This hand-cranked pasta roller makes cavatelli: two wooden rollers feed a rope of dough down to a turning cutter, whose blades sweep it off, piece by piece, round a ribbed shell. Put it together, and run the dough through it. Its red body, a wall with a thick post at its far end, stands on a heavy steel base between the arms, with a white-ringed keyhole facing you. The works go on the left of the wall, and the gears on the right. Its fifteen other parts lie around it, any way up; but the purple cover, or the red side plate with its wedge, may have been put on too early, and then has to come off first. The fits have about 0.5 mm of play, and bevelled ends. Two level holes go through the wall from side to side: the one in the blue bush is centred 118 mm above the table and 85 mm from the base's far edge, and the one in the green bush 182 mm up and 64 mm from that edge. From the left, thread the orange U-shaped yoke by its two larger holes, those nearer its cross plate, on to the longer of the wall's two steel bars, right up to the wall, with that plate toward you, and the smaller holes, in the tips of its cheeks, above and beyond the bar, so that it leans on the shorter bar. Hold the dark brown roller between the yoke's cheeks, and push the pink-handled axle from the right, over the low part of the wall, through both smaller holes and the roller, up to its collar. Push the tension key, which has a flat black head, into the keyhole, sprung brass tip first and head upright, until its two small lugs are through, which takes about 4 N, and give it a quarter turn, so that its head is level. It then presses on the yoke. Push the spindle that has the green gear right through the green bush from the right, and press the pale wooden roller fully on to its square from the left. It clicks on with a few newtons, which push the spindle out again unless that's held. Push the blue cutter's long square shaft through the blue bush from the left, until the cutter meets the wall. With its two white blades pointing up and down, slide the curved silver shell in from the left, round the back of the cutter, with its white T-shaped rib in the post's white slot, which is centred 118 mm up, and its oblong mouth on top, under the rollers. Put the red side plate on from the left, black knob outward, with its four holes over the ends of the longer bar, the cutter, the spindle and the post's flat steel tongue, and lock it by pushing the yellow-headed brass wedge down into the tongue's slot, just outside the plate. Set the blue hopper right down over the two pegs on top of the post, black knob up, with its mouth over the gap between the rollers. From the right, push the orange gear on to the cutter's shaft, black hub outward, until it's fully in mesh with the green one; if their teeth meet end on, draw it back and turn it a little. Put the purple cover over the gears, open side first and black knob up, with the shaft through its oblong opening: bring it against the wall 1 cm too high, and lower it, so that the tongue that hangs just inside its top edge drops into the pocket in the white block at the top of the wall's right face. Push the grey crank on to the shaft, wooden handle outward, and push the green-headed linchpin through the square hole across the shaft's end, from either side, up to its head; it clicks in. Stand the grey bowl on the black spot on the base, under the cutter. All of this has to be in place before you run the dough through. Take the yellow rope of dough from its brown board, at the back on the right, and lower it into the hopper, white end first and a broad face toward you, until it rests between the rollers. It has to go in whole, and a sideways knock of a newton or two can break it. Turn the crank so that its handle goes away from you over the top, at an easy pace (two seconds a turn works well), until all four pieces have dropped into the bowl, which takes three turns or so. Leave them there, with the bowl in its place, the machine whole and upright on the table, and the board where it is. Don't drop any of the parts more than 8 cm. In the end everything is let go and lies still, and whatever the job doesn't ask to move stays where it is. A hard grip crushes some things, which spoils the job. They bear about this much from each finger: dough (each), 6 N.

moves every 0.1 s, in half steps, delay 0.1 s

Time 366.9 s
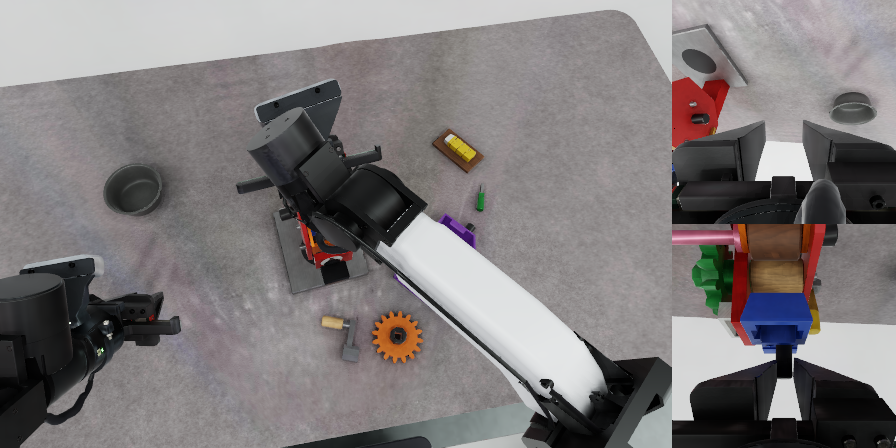C568 R486630330479567572404499473014 L440642283512580559401513502030

hold
hold
hold
hold
R500504500
R500508500
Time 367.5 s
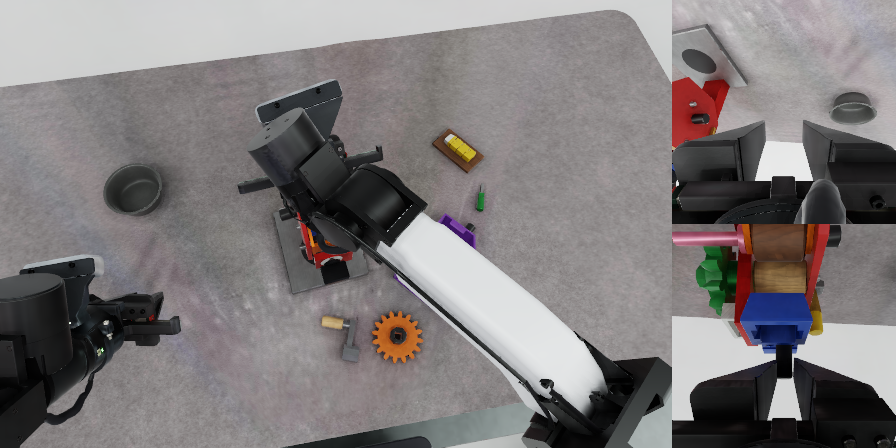C568 R487630330480567572404500474014 L440642283512580559401513502030

R498510501
R499510503
R499510503
R498512501
R498512501
